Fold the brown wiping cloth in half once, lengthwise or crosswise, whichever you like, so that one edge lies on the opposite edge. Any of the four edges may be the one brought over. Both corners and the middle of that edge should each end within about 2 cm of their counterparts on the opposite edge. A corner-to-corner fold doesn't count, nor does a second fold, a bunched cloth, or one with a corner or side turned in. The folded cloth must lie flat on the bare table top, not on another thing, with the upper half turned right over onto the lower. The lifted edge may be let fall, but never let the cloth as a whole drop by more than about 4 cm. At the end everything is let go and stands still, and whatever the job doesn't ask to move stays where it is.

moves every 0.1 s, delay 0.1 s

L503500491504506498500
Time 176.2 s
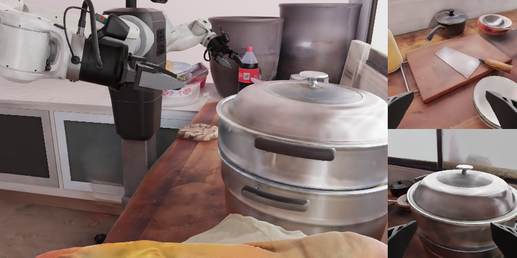C519 R493534412593526525526499404080e390507461 L549567659563556446436500424080e441551659

L506500481509512496500
L509500465515522493500
L511500454519529490500
L508501449520531489500e516484512
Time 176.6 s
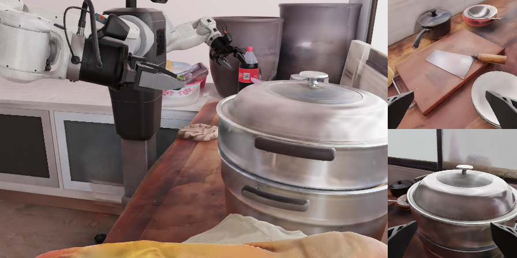C519 R493534412593526525526499404080e390507461 L552567647553561442418521447080e445548662

L505501448519531489500e516484511
L499504448519531490500
L497504448518532489500
L492506449517532490500
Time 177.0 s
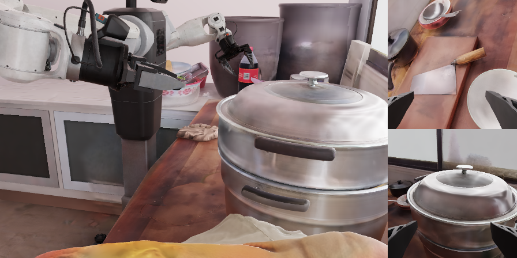C519 R493534412593526525526499404080e390507461 L553568626537570439410544497080e453543666

L489507450517532490500
L485509452517533491500
L482511453516534492500
L479513457515534493500
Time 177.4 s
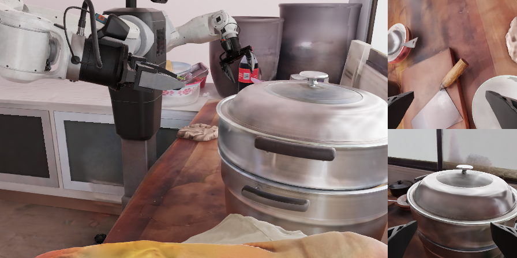C519 R493534412593526525526499404080e390507461 L548571607520581444428551548080e462538668

L477514460515533494500
L474516464515533496500
L471518467516533497500
L470519473516532499500
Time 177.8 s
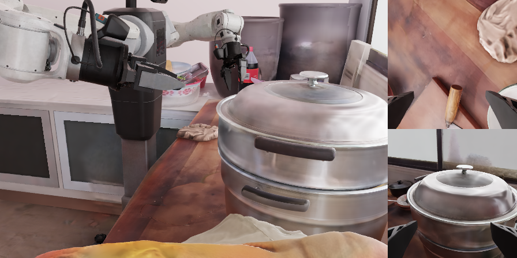C519 R493534412593526525526499404080e390507461 L538577592503591458464540585080e476530669

L469519477516532501500
L470519483517531503500
L470519486517530504500
L470518491518528505500
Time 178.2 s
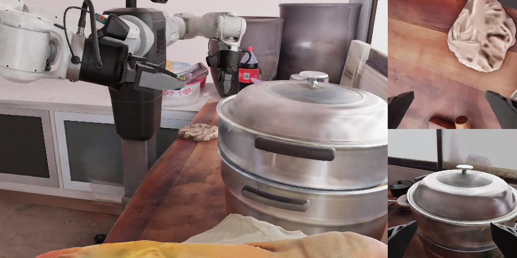C519 R493534412593526525526499404080e390507461 L526585584487598484505517598080e495520663

L470517496519527506500
L473513500518524508500
L476511503518521509500e544466456
L484508503513515506500e531467461
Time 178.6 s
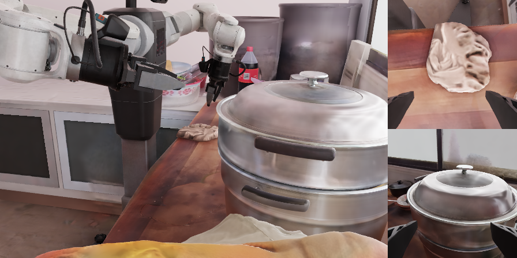C519 R493534412593526525526499404080e390507461 L514591584476596516539495592080e513510651

L492503505510509503500
L497501502505504502500
hold
hold
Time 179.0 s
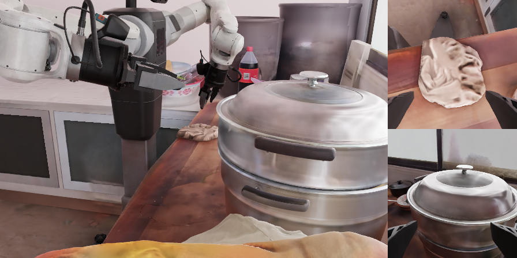C519 R493534412593526525526499404080e390507461 L513592585475593526547488588080e521503642

hold
hold
L495505498505499497462
L491510496510498494462
L486516493515498492476e527479439
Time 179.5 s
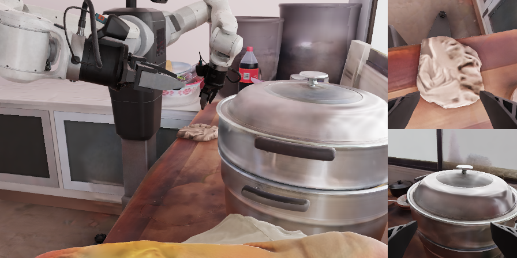C519 R493534412593526525526499404080e390507461 L511593584478592532544480588048e525501633

L484519492519497490494e529478417
L485519493521497489500
L484521491520497489500
L483521491520497490500e504511407
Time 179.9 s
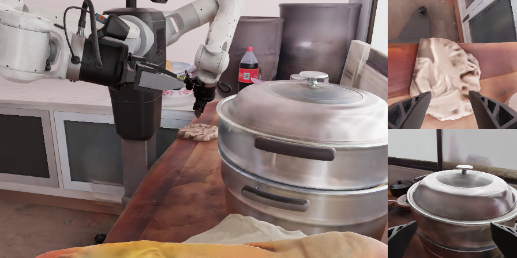C519 R493534412593526525526499404080e390507461 L505602581489582556532449580042e533499602

L483521490520497490500e493514408
L488519491518498489500
L487517492516498491500
L490512494512498494500e482514453
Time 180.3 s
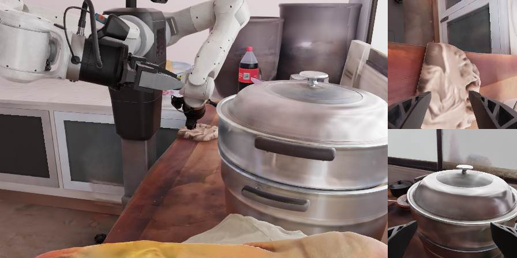C519 R493534412593526525526499404080e390507461 L498609577497565576520426564042e531505572

L493510495508498496500e480504462
L501505497503500497500
L502501499
hold
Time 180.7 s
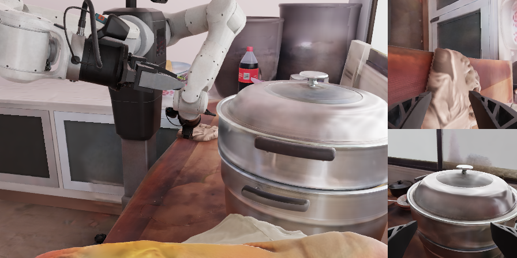C519 R493534412593526525526499404080e390507461 L496611576498560580517421559042e526509561

hold
hold
L501506504
L501513509
L499515513501500499500e496505492
